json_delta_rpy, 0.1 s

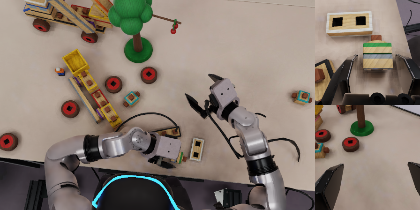R 361 -122 109, 65 65 -38, 71 -71 0, 80. L 176 -74 21, -15 -69 -71, -98 19 1, 48. Camera 75 -31 917, 27 2 -96, 9 -100 0

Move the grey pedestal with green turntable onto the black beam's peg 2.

{"right": {"grip": 0.94}, "left": {"position": {"x": 0.4, "y": 0.1, "z": -0.4}, "rotation": {"roll": -0.2, "pitch": 0.2, "yaw": -0.1}, "grip": 0.09}}
